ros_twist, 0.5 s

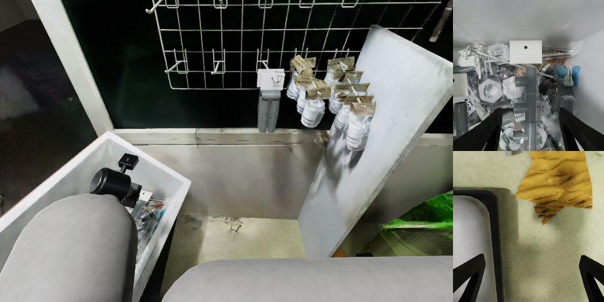R 189 -301 280, 14 -9 -99, 1 -100 9, 89. L 457 383 419, 43 8 -90, -19 -97 -18, 55. Base. Camera 64 64 1012, 70 1 -72, -1 -100 -2

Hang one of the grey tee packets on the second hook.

right_twist: {linear: {x: 0.000, y: 0.000, z: 0.000}, angular: {x: 0.00, y: 0.00, z: 0.00}}
right_gripper: {position: 0.089}
left_twist: {linear: {x: 0.006, y: 0.035, z: -0.090}, angular: {x: -0.02, y: 0.07, z: 0.02}}
left_gripper: {position: 0.056}
cmd_vel: {linear: {x: 0.000, y: 0.000}, angular: {z: 0.000}}
